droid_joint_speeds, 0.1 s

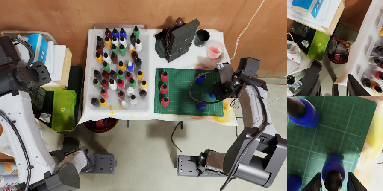R joints -17 86 55 -42 -10 -31, 304 -293 77, 31 9 -95, 27 -96 0, 31. L joints 26 74 88 -74 0 1, 264 353 277, 44 20 -88, 42 -91 0, 31. Camera 4 7 897, 31 1 -95, 3 -100 0

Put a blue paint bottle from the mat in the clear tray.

[-0.01, -0.01, -0.02, -0.01, 0.00, -0.01, 0.70, 0.00, 0.00, 0.00, 0.00, 0.00, 0.00, 0.69]
